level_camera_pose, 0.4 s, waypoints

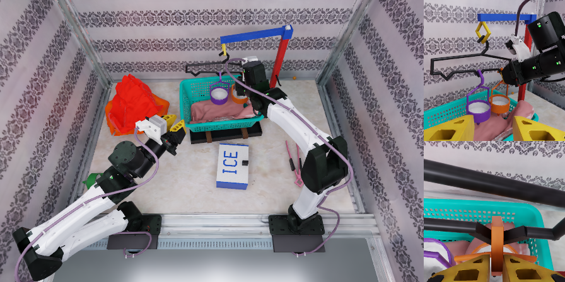R 113 663 646, -12 50 86, 99 0 14, 7. L -110 570 395, 58 -10 81, 81 -5 -59, 26. Camera 945, -1 87 50, 100 2 0
R528666412488550586599500514007 L473643349558490581581495441026

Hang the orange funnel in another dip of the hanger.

R526668411489549586599499513000 L473643349558490581581495441025
